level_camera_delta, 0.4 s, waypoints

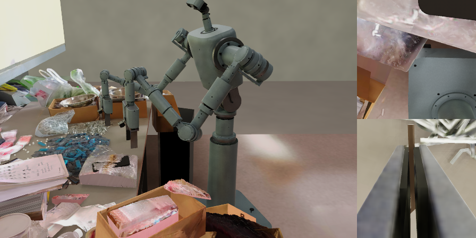R -448 765 2010, 0 100 -1, -43 1 90, 2. L -213 625 1416, -1 100 -1, -33 0 94, 88. Base. Head -6 55. Camera 821, 0 34 94, 100 0 0

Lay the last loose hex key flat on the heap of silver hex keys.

R430500570500500501498 L500500500500499500500 B500500500 E500500
